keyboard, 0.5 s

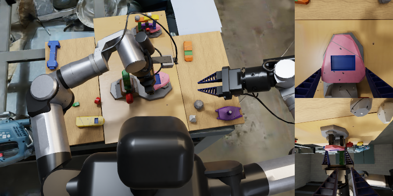R 207 924 371, -86 50 5, -6 0 -100, 27. L 30 979 420, 32 94 7, 17 1 -99, 86. Camera 1063, 1 94 33, 100 -1 0

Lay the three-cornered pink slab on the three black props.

R> f1 L> f6 x10
